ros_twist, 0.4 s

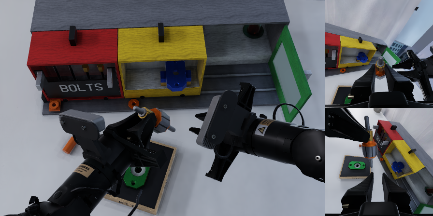R 261 -47 209, 47 63 -62, 88 -36 30, 19. L 255 48 238, 83 -53 -19, -40 -79 46, 20. Camera -9 17 755, 48 0 -88, 1 -100 0

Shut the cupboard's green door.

right_twist: {linear: {x: 0.078, y: -0.087, z: 0.009}, angular: {x: -0.10, y: 0.11, z: -0.22}}
right_gripper: {position: 0.018}
left_twist: {linear: {x: 0.000, y: 0.000, z: 0.000}, angular: {x: 0.00, y: 0.00, z: 0.00}}
left_gripper: {position: 0.010}
